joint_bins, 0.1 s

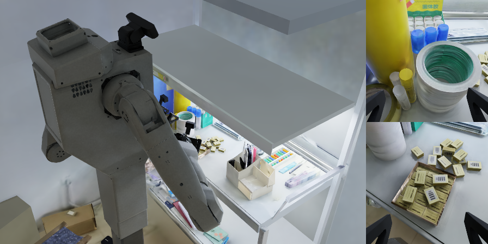R joints -9 -47 61 128 -54 -29 -41, 377 -8 115, 65 44 -62, 55 -84 -1, 80. L joints -32 3 2 -126 4 27 1, 435 243 128, 92 -1 -39, 0 -100 1, 89. Camera -546 -1255 1308, 47 68 -56, 82 -58 0

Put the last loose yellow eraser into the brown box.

done
